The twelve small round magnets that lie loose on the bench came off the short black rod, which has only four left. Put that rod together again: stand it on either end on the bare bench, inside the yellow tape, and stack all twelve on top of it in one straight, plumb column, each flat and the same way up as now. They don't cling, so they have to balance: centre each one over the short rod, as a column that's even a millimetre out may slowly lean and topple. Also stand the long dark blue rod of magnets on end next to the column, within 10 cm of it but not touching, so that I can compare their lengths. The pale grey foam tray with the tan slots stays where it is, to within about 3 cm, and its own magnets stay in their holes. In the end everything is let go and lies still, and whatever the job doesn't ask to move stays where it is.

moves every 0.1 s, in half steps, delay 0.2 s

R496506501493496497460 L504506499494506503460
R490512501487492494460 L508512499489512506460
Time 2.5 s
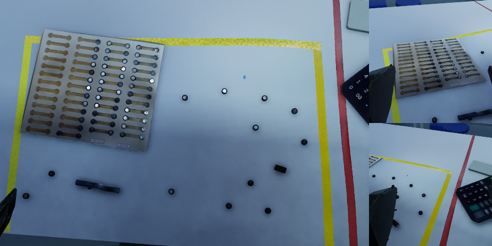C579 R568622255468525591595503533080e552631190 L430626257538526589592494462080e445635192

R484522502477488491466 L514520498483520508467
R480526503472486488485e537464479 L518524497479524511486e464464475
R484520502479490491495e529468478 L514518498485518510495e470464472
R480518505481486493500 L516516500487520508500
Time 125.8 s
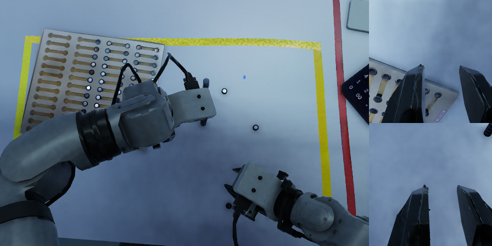C579 R515663257437568536549500587024e577609218 L487666281506600501529499404029e453609260

R502506471 L512502498499500504500
R504508469 L516504496
R502508471 L514502500
R500506474 L508502501499500504500
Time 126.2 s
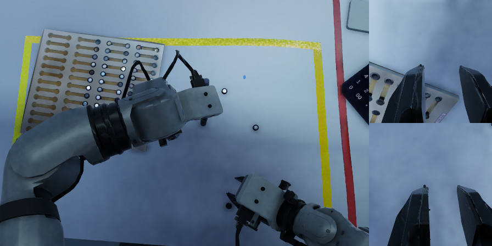C579 R516664254437568537549499587024e578608216 L490666282504600501530500405029e457607261

R500506474 L508500501
R502506473 L510500501
R501506476 L510500501
R501506478 L510500501501500504500e517482506
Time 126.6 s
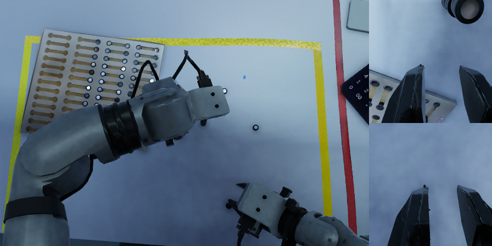C579 R517665251437568537549499587024e578607214 L491666282503600501530500405029e460607262

R501506478 L508500501e517480506
R503506475 L509502495
R503508475 L507506495
R503508477 L508502499498502502500
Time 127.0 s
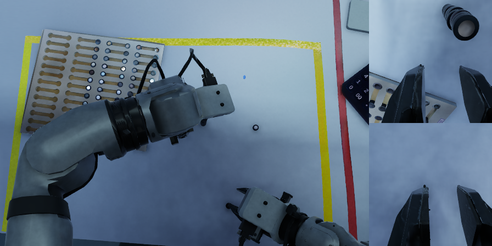C579 R517666249436568537549498587024e578607213 L493666282501600501530501405029e462605262

R501508478 L508500501
R503508477 L508500501
R505508475 L508500501501500504500
R505508475 L508500501e519484503
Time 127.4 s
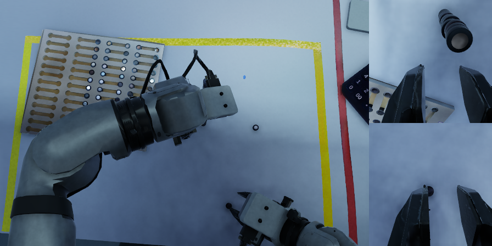C579 R517666248436568537549498587024e578607212 L494666282501600500530500405029e464604262

R503508477 L506500501e517482504
R501506482
R502506484 L500504498
R502506484494500499500
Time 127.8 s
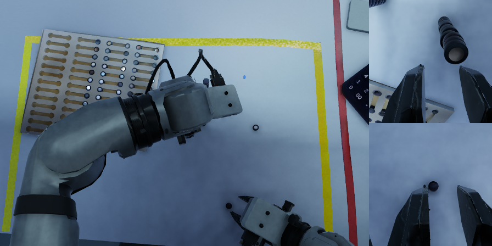C579 R517667246436567537549498587024e579606211 L496666282500600501530501404029e466602263

R502506484494500499500
R502506484494500499500
R500504488
R497500492
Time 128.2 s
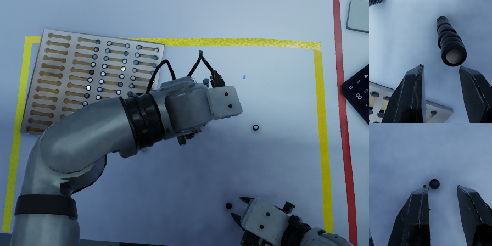C579 R518667246437568537549499587024e579606211 L496666282499600500529501404029e466602263

R497500496
hold
hold
hold
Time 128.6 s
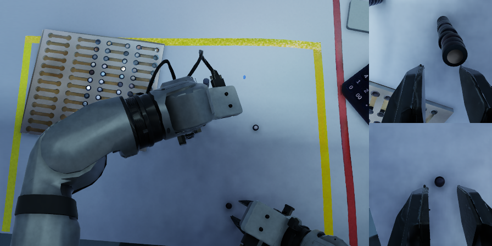C579 R518667244437569536549500587024e579606211 L496666282499600501529501404029e466602263

R496504503 L508500501
R494506503 L514502502
R493508505 L515504504
R495510507 L513504506
R495508507 L511504507
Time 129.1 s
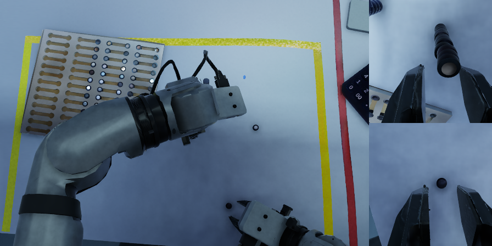C579 R517668244436569535549500587024e578607211 L497666282499600501529501404029e468602263

R497508505 L509504507
R497508505 L507504507
R497506507 L505502507
R497506507 L505502507500500500495
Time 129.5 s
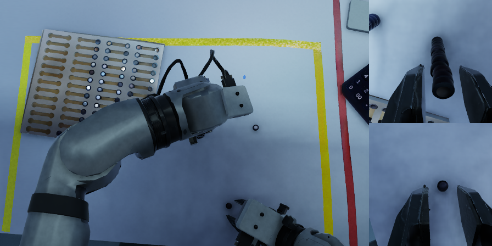C579 R516669245436569535549501587024e578609211 L500667282500600500529500404029e471602262

R497506505 L505502505500500500495
R497506505 L507504505500500502495
R499506506 L507504505e518492497
R499504506 L505504507
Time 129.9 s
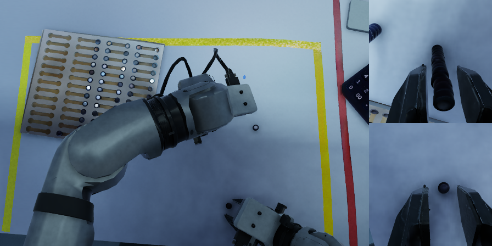C579 R515670245436569535549501587024e577610211 L502668283500600499530499404024e474602262

R497506507 L505504503
R497506505 L505506503
R499504504 L503504504
R501504504 L499502504
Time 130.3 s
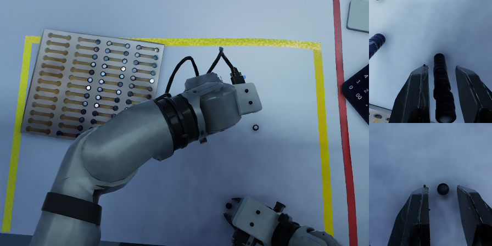C579 R515671245437569535549501587024e577611212 L504668284499600500529501404023e477602261

R499506504 L496500503
R499504504 L496500503
R501504504 L496500503
R502504502 L494500503
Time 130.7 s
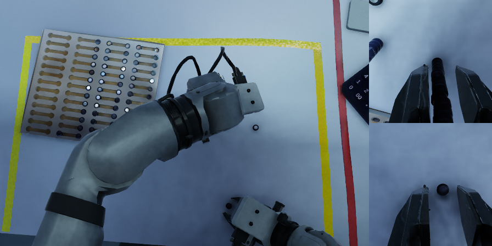C579 R515671246437569536549501587024e577611212 L505668284500600500529500404023e478602261

R502504502 L496500503
R502502502
R502504502
hold
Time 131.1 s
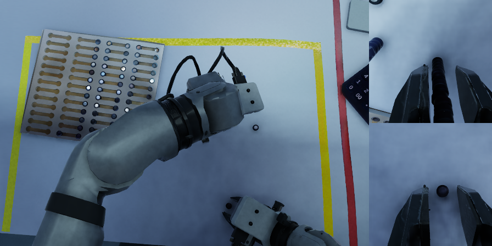C579 R514671246436568536549500587024e577612212 L504668284500600499530500404023e478602261

hold
hold
hold
L500500500500500500495
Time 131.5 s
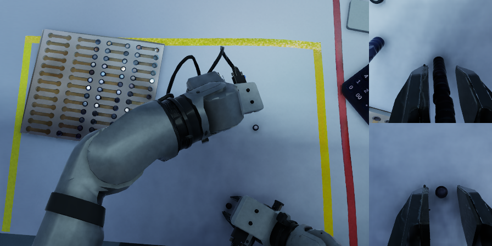C579 R514671246436568536549500587024e576612212 L504668284499600500529500404023e478602261

L500500500500500500495
L500500500500500500495
L500500500500500500495
L500500500500500500495
L500500500500500500495
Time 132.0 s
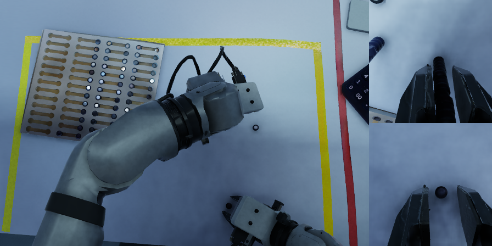C579 R514671246436568536549500587024e576612212 L504668284499600500529500404016e478602261

L500500500500500500495
hold
hold
hold
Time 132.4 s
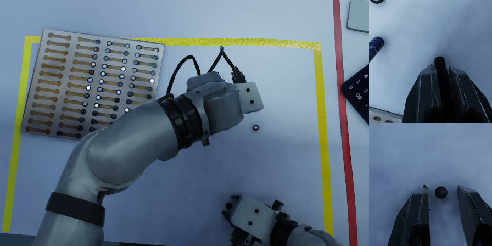C579 R514671246436568536549500587024e576612212 L504668284499600500529500404010e478602261

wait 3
L500500500500500500509
L500500500500500500509
L500500500500500500506
hold
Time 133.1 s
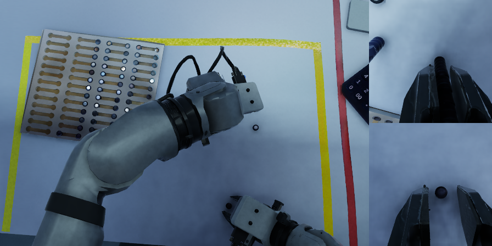C579 R514671246436568536549500587024e576612212 L504668284499600500529500404015e478602261

hold
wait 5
L500500500500504500511
L500500500500508500511
L500500498500520500505
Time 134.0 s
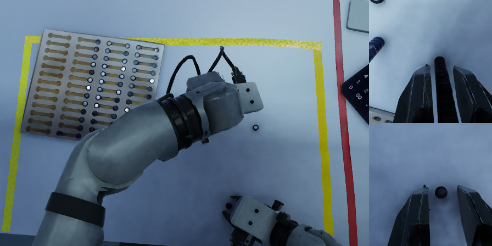C579 R514671246436568536549500587024e576612212 L504668284499600500529500404021e478602261

L500502498500528500500
L502502498500544500500
L502502498500554500500
L502502498500566502500
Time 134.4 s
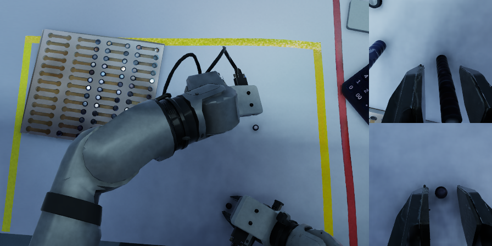C579 R514671246436568536549500587024e576612212 L504668284499600500518500402029e476601261

L501504496498572502500
L501504496498578502500
L501502496498580502500
L501502496500580500500
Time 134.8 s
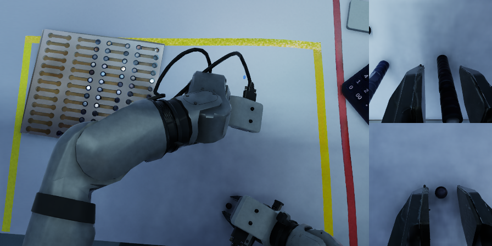C579 R514671246436568536549500587024e576612212 L504668285499600501485501401029e474598262

L501502496500580500500
L501502494498580500500
L503502493498578502500
L502502498500572502500
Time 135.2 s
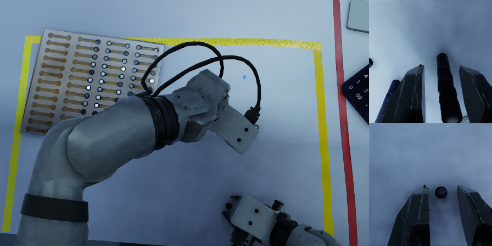C579 R514671246436568536549500587024e576612212 L504668285500600501436501423029e472596263

L500500502500566500500e492508501
L500500500500552500495e494508501
L500498498498540500495
L501498496498522500495
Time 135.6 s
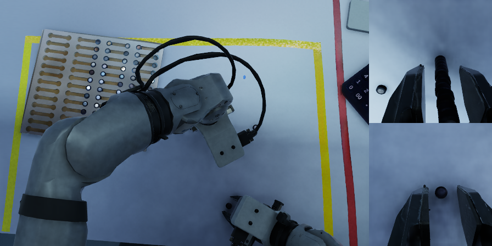C579 R514671246436568536549500587024e576612212 L504669284500600501410500457028e471596263

L502500498498510500500
L504500497
hold
L504502497
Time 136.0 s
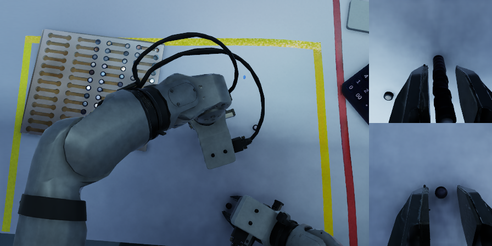C579 R514671246436568536549500587024e576612212 L504668284499600501405500470023e471596263

L504500497
hold
hold
hold
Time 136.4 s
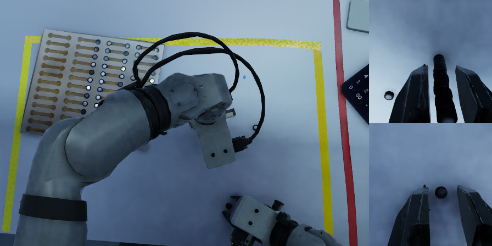C579 R514671246436568536549500587024e576612212 L504668284499600501404500470022e471596263

L502502500500500500495
L502502500500500500495
L500500500500500500495
L500500500500500500495
L500500500500500500495
L500500500500500500495
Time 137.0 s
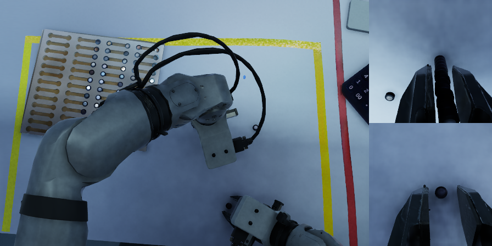C579 R514671246436568536549500587024e576612212 L504668284499600501404500471016e471596263

L500500500500500500495
hold
hold
hold
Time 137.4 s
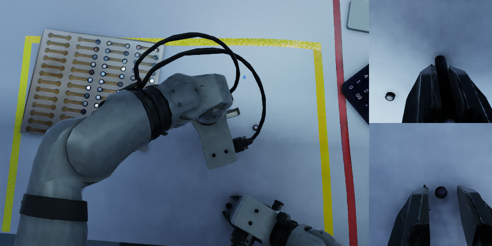C579 R514671246436568536549500587024e576612212 L504668284499600501404500471010e471596263

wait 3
L500500500500500500509
L500500500500500500509
L500500500500500500506
hold
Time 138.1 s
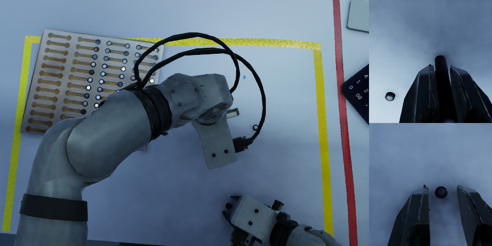C579 R514671246436568536549500587024e576612212 L504668284499600501404500471015e471596263

hold
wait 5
R500500500500500500476 L500500500500500500511
R500500500500500500476 L500500500500500500511
R497500496498498500489 L500500500500500500506
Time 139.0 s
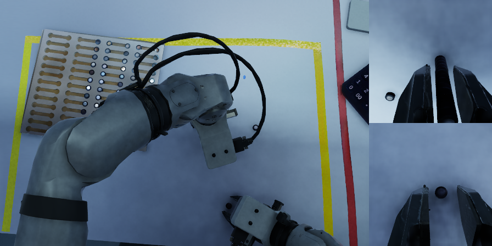C579 R514671247436568537549499587018e576612212 L504668284499600501404500471021e471596263

R497500496498498500492
R497500496498500502492
R499500496498500502492
R497498496 L500488498
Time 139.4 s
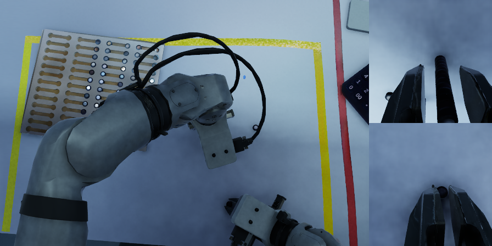C579 R515671247437568537549499587009e576612212 L504668284499600501404500471030e471596263

R500496498 L501476496
R500494498 L503468493
R500492498 L503466493
R500494500 L503478495
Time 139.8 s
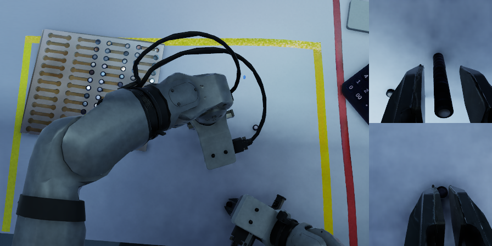C579 R514671247436568536549499587009e576612212 L504666284499600502404499471030e470595263

R498492502 L503476495
R498490502 L503472495
R498488502 L505466493498498498500
R499486504 L505466493
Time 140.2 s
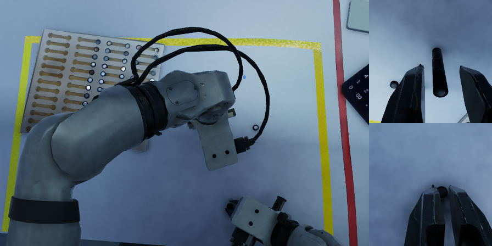C579 R515671246437569535548500588009e577611212 L504662283498600502404499471030e469591263

R497484507 L505464493
R495484509 L503466493
R492476511505502503492 L501468492495492497495
R490470514505502505492 L499466490491486495495
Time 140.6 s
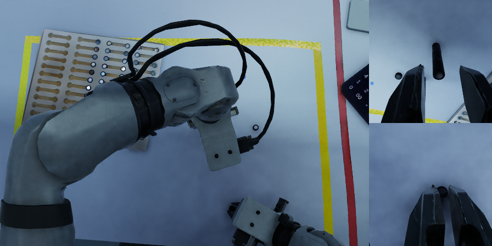C579 R516671245438571534548500588009e577610212 L504656282498600501404499471030e468587263

R490468514505502505492 L499470492491486495500
R489466524507502507492 L497482492487478494500
R488464532507502507492 L495490491485470492500
R489466538505502507492 L493494491482464488500
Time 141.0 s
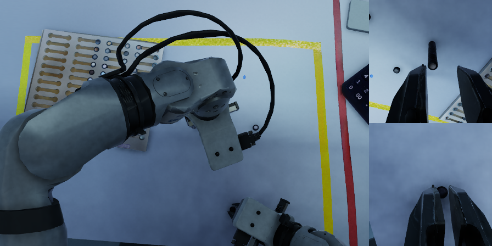C579 R516669245438571533548501588009e578609212 L504651281500600497407499464025e466584263

R488468540505502505492 L491496491482464488500
R488474532505500505492 L495498493487474492500
R488474532505500505492 L497496492486474490500
R487472536505500507492 L495496493486472488500e470514500
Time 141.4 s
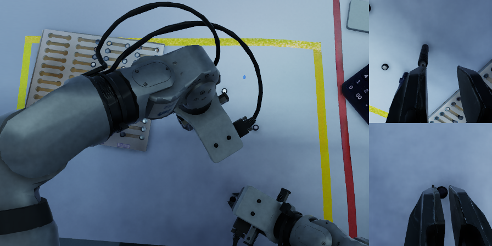C579 R516667250439571534549500587009e578608215 L501650280506599488416499446025e462585263

R489474534505502507492 L497498494488476490500e474512500
R489476534505502507492 L499496494488476490500
R490474540505502507492 L497494494488472488500
R489474538507502507492 L497494494490476487500
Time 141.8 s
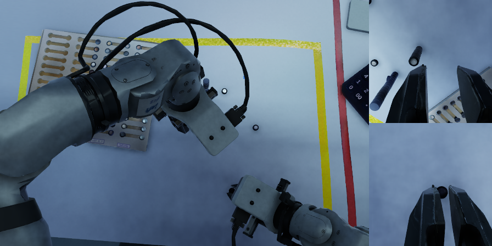C579 R515665253438571533548501588009e578608217 L499650280514597482425498434025e457586263

R489474536507502505492 L499496492490476487500
R490474540507502505492 L499496492490472485500
R489474536507500507492 L499496494490476487500
R491474538505502507492 L499494494492476485500
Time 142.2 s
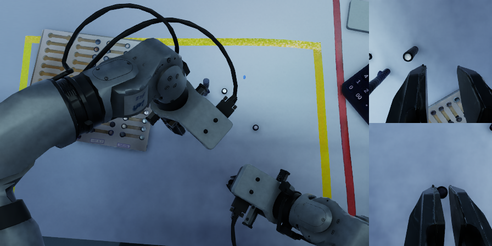C579 R515663257438571534549501587009e577608219 L497650279522595479437498423025e453587262

R490472542507502507492 L499494494492472483500
R489472538507502505492 L497494494492476487500
R491474538507502505492 L501496494492476485500
R490472542507502505492 L499496494494472483500
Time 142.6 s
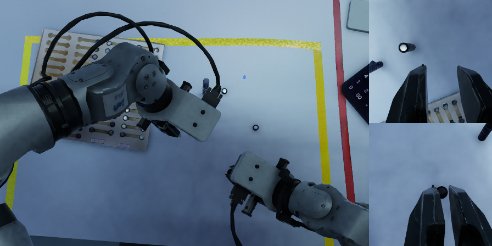C579 R514662261438571533549501587009e577609222 L495650278533592479450498413025e447587260

R490472540507502507492 L499494494494476485500
R490472540507502507492 L501492494496476484500
R490470542507500507492 L499494494495474482500
R490470540509500507492 L499496494496478484500
